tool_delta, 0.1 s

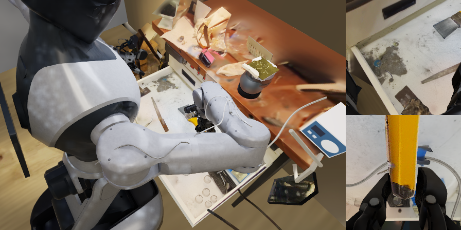R 152 860 488, 6 99 -13, 90 0 44, 32. L -129 738 819, 94 34 -3, -3 0 -100, 120. Camera 933, 0 82 57, 100 0 0

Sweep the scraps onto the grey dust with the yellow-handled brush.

R432515503499496496468 L500500500500500500501
